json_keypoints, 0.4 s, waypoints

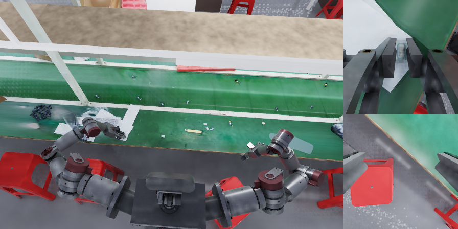R 317 -457 156, 29 3 -96, 62 -76 17, 83. L 424 372 30, 18 -37 -91, -90 -44 0, 13. Camera -141 -7 1375, 49 3 -87, 7 -100 1
{"right": {"points": [281.7, -461.4, 270.3, 285.0, -418.4, 147.1, 349.0, -496.6, 164.2]}, "left": {"points": [401.6, 415.6, 139.1, 408.7, 364.3, 29.5, 438.4, 378.9, 29.6]}}

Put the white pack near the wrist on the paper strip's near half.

{"right": {"points": [281.7, -461.6, 270.3, 285.1, -418.6, 147.1, 349.1, -496.8, 164.3]}, "left": {"points": [400.7, 418.5, 133.8, 411.6, 367.4, 25.0, 435.6, 379.3, 25.1]}}
